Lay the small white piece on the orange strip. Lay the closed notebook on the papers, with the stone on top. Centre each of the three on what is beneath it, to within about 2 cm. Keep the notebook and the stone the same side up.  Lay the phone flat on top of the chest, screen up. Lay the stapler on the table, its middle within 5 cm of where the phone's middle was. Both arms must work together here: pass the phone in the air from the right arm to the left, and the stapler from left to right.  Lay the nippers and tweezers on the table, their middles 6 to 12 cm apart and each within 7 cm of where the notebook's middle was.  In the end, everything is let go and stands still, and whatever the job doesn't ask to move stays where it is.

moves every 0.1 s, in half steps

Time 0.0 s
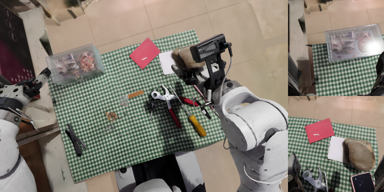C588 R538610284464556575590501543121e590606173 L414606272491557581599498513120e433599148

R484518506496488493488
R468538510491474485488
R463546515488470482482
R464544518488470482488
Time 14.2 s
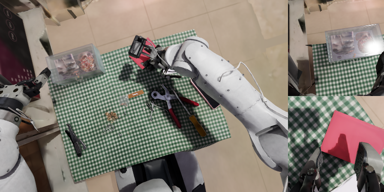C588 R503655296444579524540501592053e587585223 L414606272491557581599498513120e433599148

R502490542501518513509e487510495
R501490544500520515508
R508490548501522513506
R500492525500512508500
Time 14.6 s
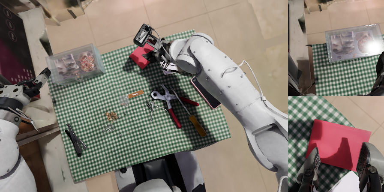C588 R506655305442575532551503586062e586586223 L414606272491557581599498513120e433599148

R497492520500508508508
R496490524500510508508
R497488526500510508505
R494486521500508506500
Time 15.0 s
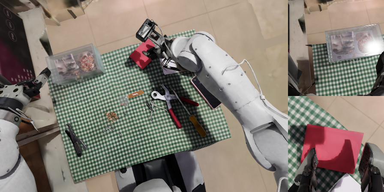C588 R507654308442573535557505582069e584586223 L414606272491557581599498513120e433599148

R495488517500508506500
R494490517500506506500
R494490517502506507500
R495488517502506507500
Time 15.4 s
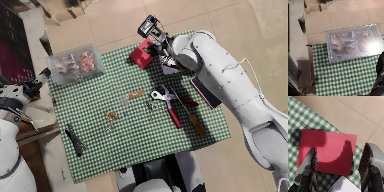C588 R507654312441571538560507580069e583586223 L414606272491557581599498513120e433599148

R495490513501506504500
R494492507
R489490501
R491490502
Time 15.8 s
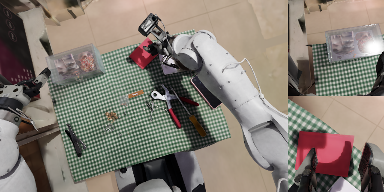C588 R508654313442571540562507578069e583586223 L414606272491557581599498513120e433599148

R491492502
R491492502
R494494500
R496496501
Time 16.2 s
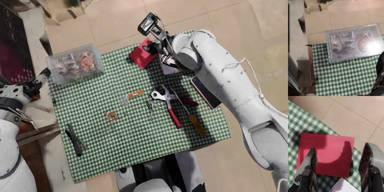C588 R507653313441571540562507578069e583586224 L414606272491557581599498513120e433599148

R498498501
R498498499
hold
hold
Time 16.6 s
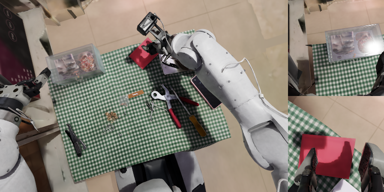C588 R506652313441570540562507578069e582586224 L414606272491557581599498513120e433599148

hold
hold
R489528510
R475552518
R471552515
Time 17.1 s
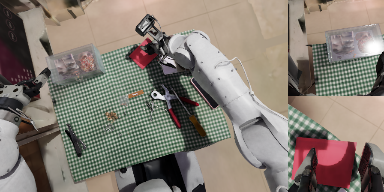C588 R504659315441570540562508578069e576585225 L414606272491557581599498513120e433599148

R483530508
R497520505
R499514502
R498512499
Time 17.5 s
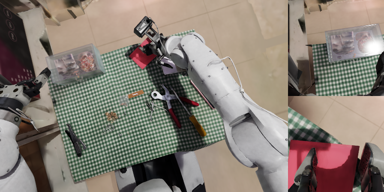C588 R503663316441570540562508578069e569583227 L414606272491557581599498513120e433599148

R498508499
R496506499
R496504501
R498506499
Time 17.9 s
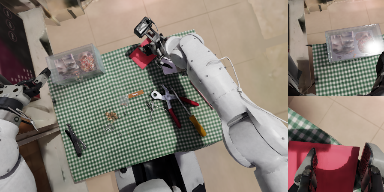C588 R502664316441570540562508578069e568583227 L414606272491557581599498513120e433599148

R490504489
R482504481
R471504468
R466504462
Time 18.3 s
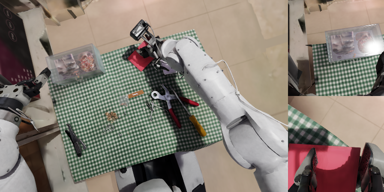C588 R499664312442570541562507578069e569585225 L414606272491557581599498513120e433599148

R463504459
R463504459
R471504468
R478504474
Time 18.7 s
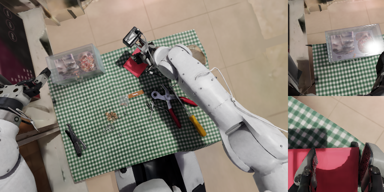C588 R492664306441570540562507578070e571588222 L414606272491557581599498513120e433599148

R492482483
R503460490
R521442468502500494520
R532438434501500488520
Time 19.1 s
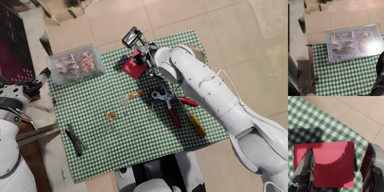C588 R494658304444572541563506577076e578590220 L414606272491557581599498513120e433599148

R532440409499498487531
R532440407501496488521e573516457
R518464445502496494513e539512471
R504488478
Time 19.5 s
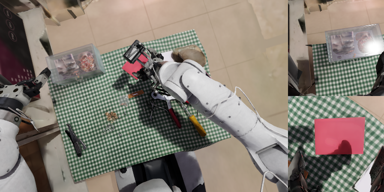C588 R500647288449576540562501578108e592593213 L414606272491557581599498513120e433599148

R502500499
hold
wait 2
R527492491501502498500
R555482481502504499500
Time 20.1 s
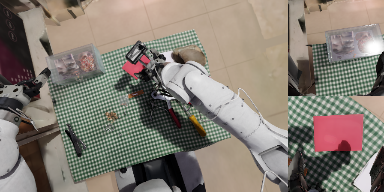C588 R503646287450576541563500578108e595592212 L414606272491557581599498513120e433599148

R568478476502504501500
R540488481
R540488481502504501500
R552484476
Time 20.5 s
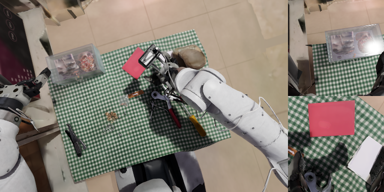C588 R513643283450575543565499576108e605590207 L414606272491557581599498513120e433599148

R569480474502504501500
R541488486
R539492483502502501500
R554492477502504501500
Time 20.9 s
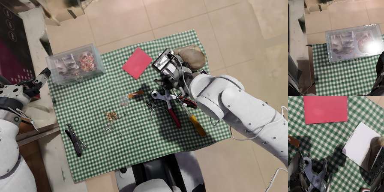C588 R522640280451575545566499575108e613587203 L414606272491557581599498513120e433599148

R573492474502506499500
R542496482
R542502482502502501500
R554502477
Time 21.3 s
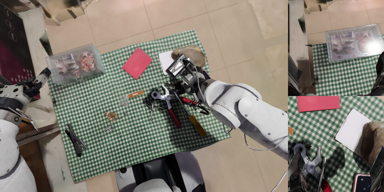C588 R534639275452574548568497573108e624581197 L414606272491557581599498513120e433599148

R574508472502504499500e552456460
R544506481e528476472
R542514480500504500500
R553514479
